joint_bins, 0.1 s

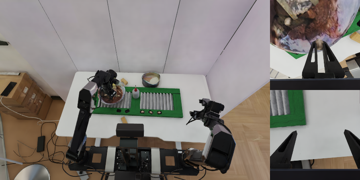R joints -23 83 -36 11 10 -14, 258 -411 185, 57 -6 -82, -10 -100 0, 96. L joints -20 142 -126 73 -1 13, 400 181 131, 1 -1 -100, -55 -83 0, 14. Camera -117 -37 1054, 53 3 -85, 3 -100 -2

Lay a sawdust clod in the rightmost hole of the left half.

128 128 128 128 128 128 255 115 126 141 116 128 134 23
